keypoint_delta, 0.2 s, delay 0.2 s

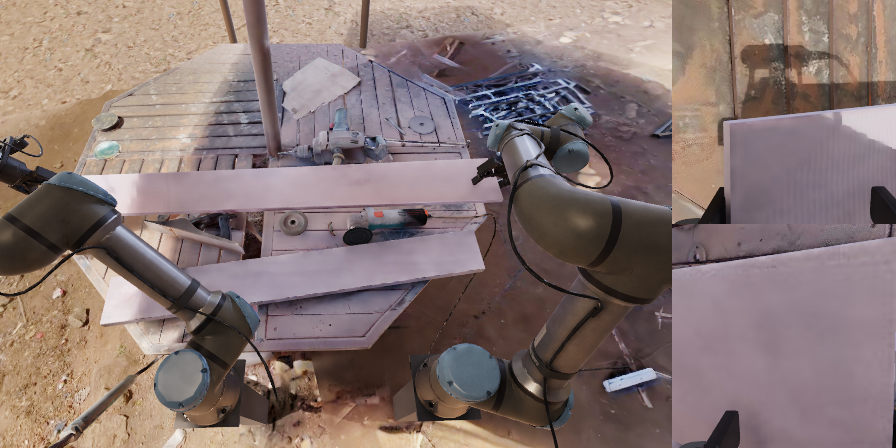R 458 894 696, -46 89 -1, 88 46 8, 88. L -853 896 674, 43 90 11, 90 -43 -1, 88. Camera 1030, 0 85 53, 100 0 0

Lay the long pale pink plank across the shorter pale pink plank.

R502494490503500498494498499 L508493482497500500505498500
